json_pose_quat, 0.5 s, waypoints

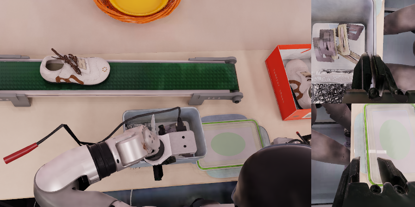R 192 -185 44, -2 71 -70, 100 1 -1, 26. L 190 53 84, 1 -53 -85, -100 -9 5, 2. Camera -3 195 852, 40 -13 -91, -4 -99 12
{"right": {"position": [0.192, -0.185, 0.044], "rotation": [0.278, -0.649, -0.656, -0.269], "gripper": 0.026}, "left": {"position": [0.190, 0.053, 0.084], "rotation": [0.202, 0.713, -0.645, 0.187], "gripper": 0.002}}

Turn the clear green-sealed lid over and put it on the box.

{"right": {"position": [0.188, -0.179, 0.037], "rotation": [0.282, -0.635, -0.672, -0.255]}, "left": {"position": [0.192, 0.083, 0.092], "rotation": [0.212, 0.689, -0.660, 0.211], "gripper": 0.000}}
